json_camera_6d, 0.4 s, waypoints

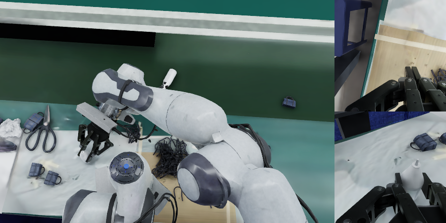R -279 150 1023, -49 86 14, -82 -51 24, 32. L -73 253 900, 2 43 90, -16 -89 43, 4. Camera 1019, 0 -43 -90
{"right": {"position": [-0.279, 0.150, 1.023], "rotation": [-0.280, -0.006, -0.960, -0.823, -0.513, 0.244], "gripper": 0.032}, "left": {"position": [-0.073, 0.253, 0.900], "rotation": [-0.986, 0.156, -0.053, -0.164, -0.889, 0.427], "gripper": 0.004}}

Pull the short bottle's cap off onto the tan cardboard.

{"right": {"position": [-0.278, 0.152, 1.025], "rotation": [-0.285, -0.003, -0.959, -0.824, -0.510, 0.246], "gripper": 0.073}, "left": {"position": [-0.057, 0.286, 0.948], "rotation": [-0.982, 0.171, -0.081, -0.189, -0.887, 0.421], "gripper": 0.001}}
